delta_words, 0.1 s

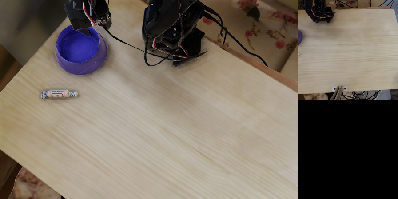R -96 539 295, -3 100 3, -92 -2 -40, 27. Camera 593, 0 96 28, 100 0 0

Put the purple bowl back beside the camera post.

R right 2 down 20 tipaway 0 open 1
